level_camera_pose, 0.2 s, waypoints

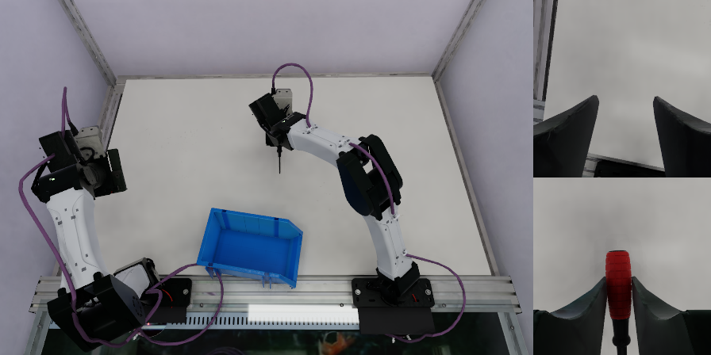R 18 877 624, 4 72 69, 100 -1 -4, 21. L -404 770 411, -13 79 60, 98 0 21, 49. Camera 942, -2 88 48, 100 2 0
R505719406504572569600499496021 L399693353487579560598500521049

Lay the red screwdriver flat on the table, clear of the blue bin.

R478716405475568569596506528000 L399693353487579560598500520048
